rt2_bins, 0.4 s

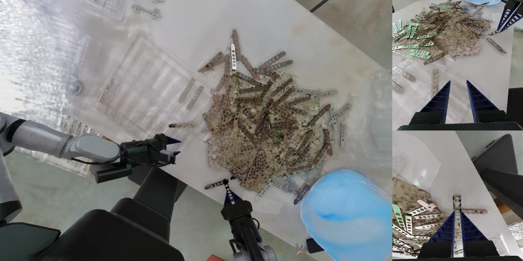R 184 -283 50, 10 13 -99, -81 59 0, 15. L 251 24 74, 36 -68 -64, -89 -46 0, 42. Camera 449 70 756, -15 -10 -98, 54 -84 0

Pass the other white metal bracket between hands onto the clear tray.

0 132 166 130 128 128 167 255 128 128 128 128 128 128 152
